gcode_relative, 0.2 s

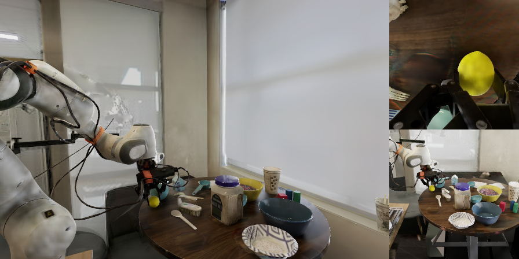R 349 226 26, 16 14 -98, -99 4 -16, 46. Camera 154 -576 390, 44 90 -6, 90 -44 0

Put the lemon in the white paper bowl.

G91 G1 X-2.7 Y-1.6 Z18.9 A0.1 B0.1 C-0.6 S5.3
